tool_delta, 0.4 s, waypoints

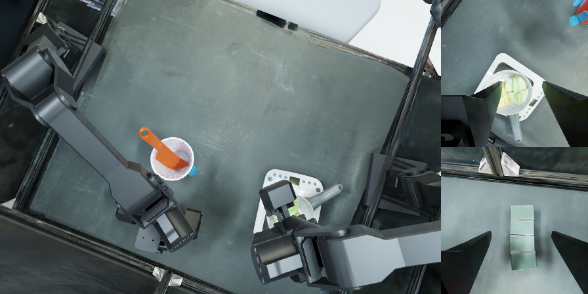R -139 724 -134, -8 89 -45, -97 3 24, 86. L 125 629 -113, -17 98 2, -35 -8 93, 57. Camera 774, 0 100 8, 100 0 0

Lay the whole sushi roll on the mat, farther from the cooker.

R490502523500500500471 L500500500500500500501
